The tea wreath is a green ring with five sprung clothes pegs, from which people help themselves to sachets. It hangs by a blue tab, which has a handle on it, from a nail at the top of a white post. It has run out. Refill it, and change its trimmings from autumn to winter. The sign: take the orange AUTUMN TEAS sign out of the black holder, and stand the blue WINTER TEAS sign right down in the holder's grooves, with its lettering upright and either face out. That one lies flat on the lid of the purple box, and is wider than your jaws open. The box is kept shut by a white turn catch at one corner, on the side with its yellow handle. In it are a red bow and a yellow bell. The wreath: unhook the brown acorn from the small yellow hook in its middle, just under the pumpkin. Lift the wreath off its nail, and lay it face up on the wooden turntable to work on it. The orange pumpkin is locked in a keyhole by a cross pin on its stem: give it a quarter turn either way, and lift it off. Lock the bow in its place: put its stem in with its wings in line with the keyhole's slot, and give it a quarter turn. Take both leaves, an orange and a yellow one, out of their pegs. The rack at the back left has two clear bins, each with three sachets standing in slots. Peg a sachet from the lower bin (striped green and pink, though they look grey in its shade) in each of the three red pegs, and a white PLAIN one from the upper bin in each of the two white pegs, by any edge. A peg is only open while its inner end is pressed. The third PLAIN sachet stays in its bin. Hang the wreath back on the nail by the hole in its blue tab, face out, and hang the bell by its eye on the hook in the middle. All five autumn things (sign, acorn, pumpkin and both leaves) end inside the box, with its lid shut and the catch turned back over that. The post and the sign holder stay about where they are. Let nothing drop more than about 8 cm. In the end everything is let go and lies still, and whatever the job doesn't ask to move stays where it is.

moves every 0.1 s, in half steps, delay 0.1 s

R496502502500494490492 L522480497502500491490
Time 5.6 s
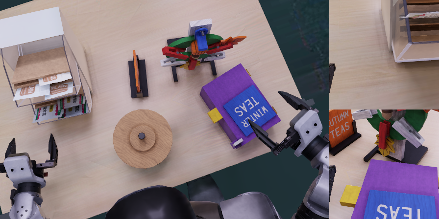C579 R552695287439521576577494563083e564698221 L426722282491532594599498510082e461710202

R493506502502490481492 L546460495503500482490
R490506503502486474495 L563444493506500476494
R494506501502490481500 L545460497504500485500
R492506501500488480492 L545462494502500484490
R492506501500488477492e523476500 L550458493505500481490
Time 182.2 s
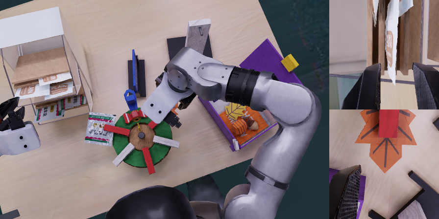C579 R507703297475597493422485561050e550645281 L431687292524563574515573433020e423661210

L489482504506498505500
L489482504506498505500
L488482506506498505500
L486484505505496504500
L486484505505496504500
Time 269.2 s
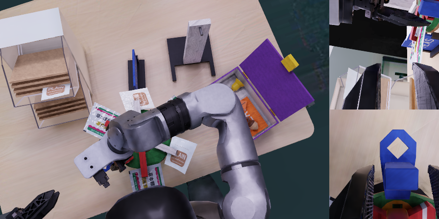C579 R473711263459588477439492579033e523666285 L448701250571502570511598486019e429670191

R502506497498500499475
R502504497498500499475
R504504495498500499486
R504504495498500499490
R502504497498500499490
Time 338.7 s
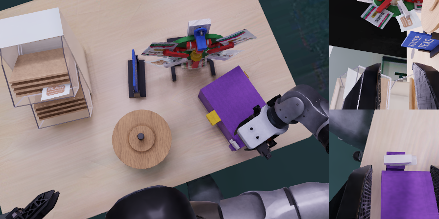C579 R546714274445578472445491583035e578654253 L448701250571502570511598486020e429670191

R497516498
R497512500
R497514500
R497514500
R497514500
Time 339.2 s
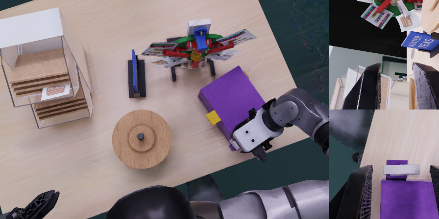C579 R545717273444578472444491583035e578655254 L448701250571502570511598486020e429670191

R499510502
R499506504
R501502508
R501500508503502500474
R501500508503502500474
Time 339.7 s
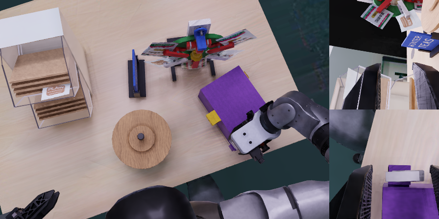C579 R544719272445578471445491583030e579657254 L448701250571502570511598486020e429670191

R501500508503502500486
R502500507501502498490
R502500507501502498490
R502500507503502500490
R501500508500518503490
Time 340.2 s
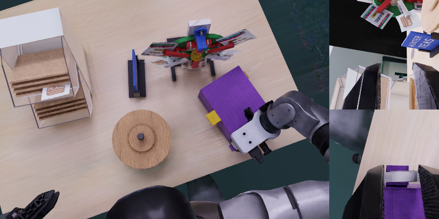C579 R544719272444578472445491583020e579657253 L448701250571502570511598486020e429670191

R501498508501534506490
R500498510501544508490
R496496515504544508490
R497494518504544508490
R498496516502546507490
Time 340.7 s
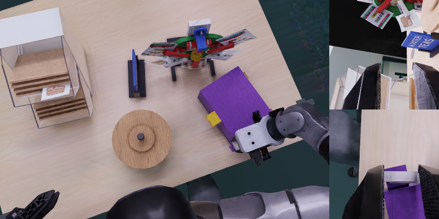C579 R544719271435574486468490594020e580655249 L448701250571502570511598486020e429670191

R499496514501546506490
R499496514501546506490
R500496513502546507490
R500496513501548508490
R500496513504548508490
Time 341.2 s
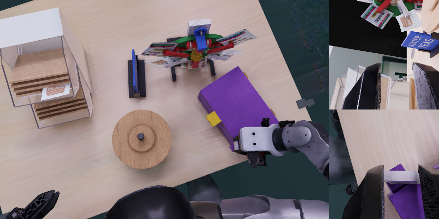C579 R544719270430571507500490600020e582656239 L448701250571502570511598486020e429670191

R500496513504548508490
R500496513504548508490
R500496513504548508490
R500496513505548506490
R501496511507548508490e494510452
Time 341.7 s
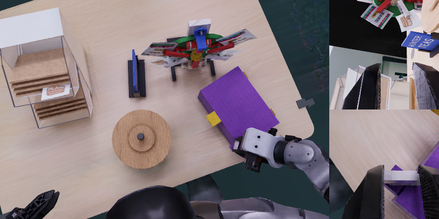C579 R543719270433567531534491594020e582657229 L448701250571502570511598486020e429670191

R501496511508548506490e492514451
R501496511508548506490
R503498510506546505490
R503496510506548505490
R504496508508548506490
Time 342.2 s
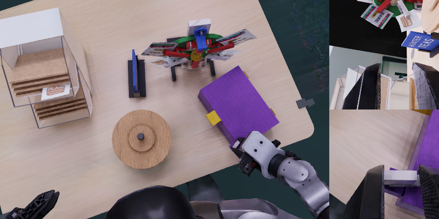C579 R542720270444563554564490576020e580659219 L448701250571502570511598486020e429670191

R505496506506548505490
R505496506506548505490
R504496505506548505490
R504498505505532504490
R502498504504516501490
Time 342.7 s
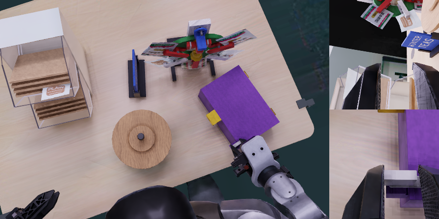C579 R541720270463559572586492550020e577662212 L448701250571502570511598486020e429670191

hold
hold
hold
hold
hold
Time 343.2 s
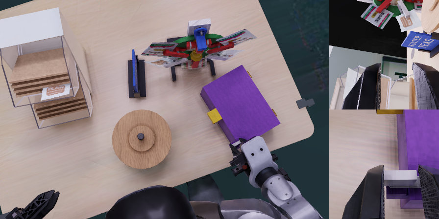C579 R540720271466558574588492547020e577663211 L448701250571502570511598486020e429670191

hold
hold
R502498501500500500517
R500498500500500500517
R498500499499498502513
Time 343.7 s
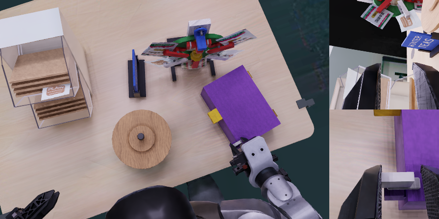C579 R541719271467557575588491546029e576663211 L448701250571502570511598486020e429670191

R498504493
R498506493
R499506494
R498506493
R501482488
R505458484
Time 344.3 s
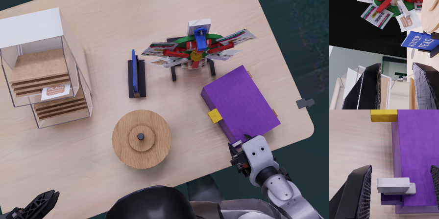C579 R541718272468556576589490545036e576661211 L448701250571502570511598486020e429670191

R510416490
R515390504
R508416509
R493452515506494505500e492448524
R486482512507496508500
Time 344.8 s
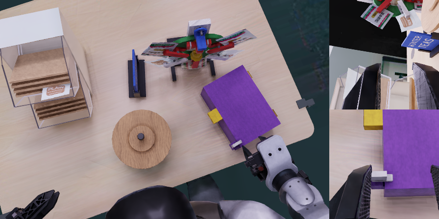C579 R546703270469559574588489545036e572641211 L448701250571502570511598486020e429670191

R491498498
R497502498
R496504495
R496504495
R496504495
R496504495
R496504495
R498504496
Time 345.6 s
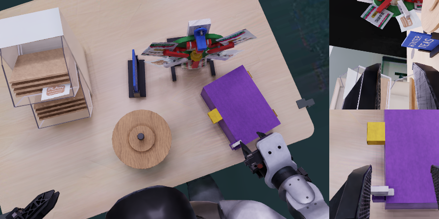C579 R544702271467557576588490546036e572641212 L448701250571502570511598486020e429670191

R498502496
hold
hold
hold
hold
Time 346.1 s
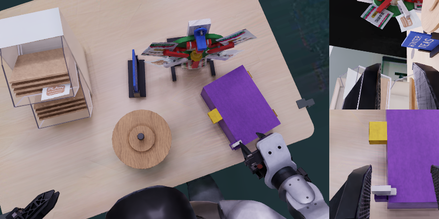C579 R544702270466557575588491546036e572641212 L448701250571502570511598486020e429670191

hold
hold
hold
hold
hold
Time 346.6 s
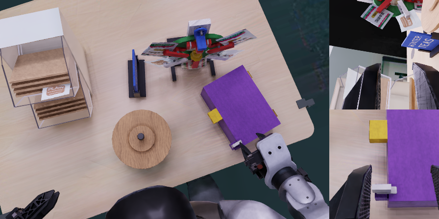C579 R544702270466557575588491546036e572641212 L448701250571502570511598486020e429670191

hold
hold
hold
hold
hold
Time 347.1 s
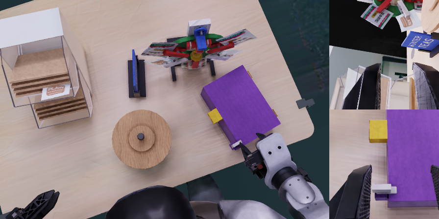C579 R544702270466557575588491546036e572641212 L448701250571502570511598486020e429670191

done
